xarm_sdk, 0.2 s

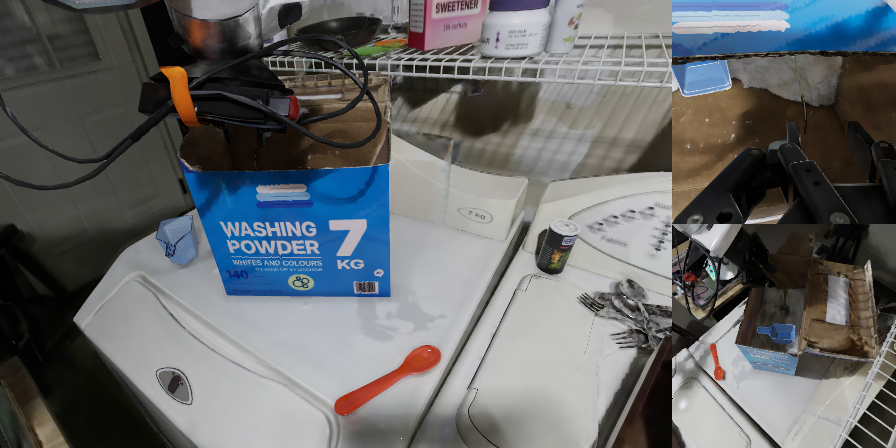R 492 -92 270, 31 46 -83, -61 77 19, 36. Camera 197 -509 446, 62 55 -57, 62 -78 -8
arm.set_servo_cartesian([492.3, -91.5, 269.8, 167.2, 31.4, -148.2])
arm.set_gripper_position(373)

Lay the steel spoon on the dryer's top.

arm.set_servo_cartesian([498.0, -92.2, 264.9, 167.1, 32.4, -145.8])
arm.set_gripper_position(365)
